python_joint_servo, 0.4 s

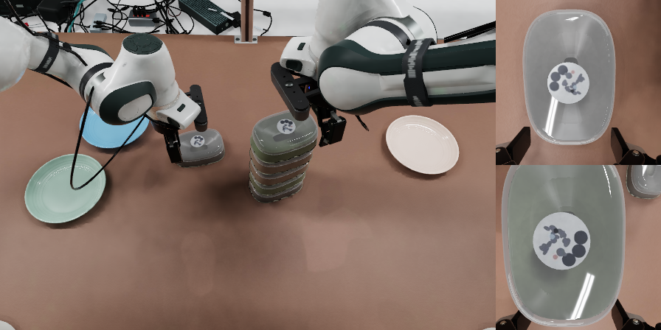R joints 20 14 21 -114 -5 126 -70, 451 -147 199, -2 0 -100, 92 39 -1, 88. L joints -16 32 -19 -115 18 144 30, 503 191 35, 1 -1 -100, -97 -23 -1, 88. Camera 0 0 802, 51 0 -86, 1 -100 1
right.servo_j([0.350, 0.238, 0.358, -1.989, -0.083, 2.193, -1.217])
right.gripper.move(0.088)
left.servo_j([-0.273, 0.563, -0.336, -2.009, 0.312, 2.521, 0.529])
left.gripper.move(0.088)

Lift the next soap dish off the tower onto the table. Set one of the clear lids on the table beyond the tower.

right.servo_j([0.363, 0.236, 0.360, -2.002, -0.098, 2.214, -1.173])
left.servo_j([-0.288, 0.587, -0.332, -1.971, 0.302, 2.488, 0.506])
